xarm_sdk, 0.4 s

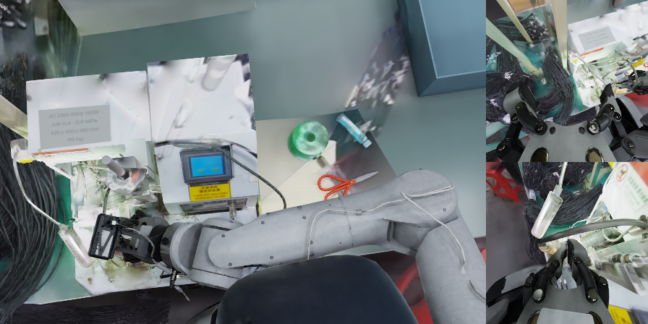R 303 254 210, 30 78 -55, 93 -36 1, 0. L 354 454 360, 76 -31 -57, -37 -93 1, 121. Camera 186 39 1286, 19 -3 -98, -16 -99 0
right.set_servo_cartesian([303.2, 254.2, 209.6, 179.4, -56.4, 69.3])
right.set_gripper_position(0)
left.set_servo_cartesian([354.5, 454.0, 359.6, 179.2, -55.3, -20.9])
left.set_gripper_position(850)

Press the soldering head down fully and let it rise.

right.set_servo_cartesian([301.2, 252.0, 175.6, 179.6, -55.4, 69.2])
